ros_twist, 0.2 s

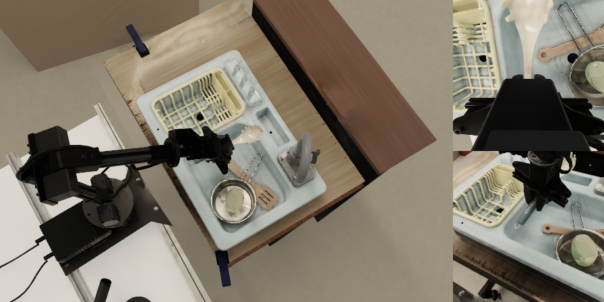R 243 -31 128, 16 21 -96, -12 -97 -23, 13. Camera 110 -278 1031, 16 25 -96, 84 -54 0

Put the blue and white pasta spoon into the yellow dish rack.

twist: {linear: {x: 0.001, y: 0.001, z: 0.000}, angular: {x: 0.00, y: 0.00, z: 0.00}}
gripper: {position: 0.000}
